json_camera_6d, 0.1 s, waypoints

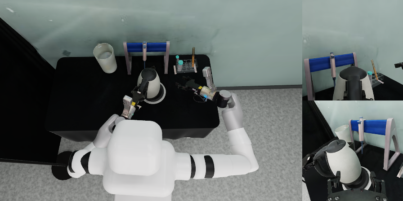R 178 -113 1063, -78 -43 45, 62 -53 58, 69. L -52 -76 1074, 43 -83 35, 90 40 -16, 34. Camera 1210, -1 -37 -93
{"right": {"position": [0.178, -0.113, 1.063], "rotation": [0.006, -0.731, -0.682, 0.621, -0.532, 0.576], "gripper": 0.069}, "left": {"position": [-0.052, -0.076, 1.074], "rotation": [0.005, -0.389, -0.921, 0.902, 0.399, -0.163], "gripper": 0.034}}

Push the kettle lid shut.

{"right": {"position": [0.178, -0.113, 1.063], "rotation": [0.004, -0.731, -0.683, 0.625, -0.531, 0.572], "gripper": 0.069}, "left": {"position": [-0.041, -0.081, 1.064], "rotation": [-0.011, -0.369, -0.929, 0.906, 0.389, -0.166], "gripper": 0.000}}
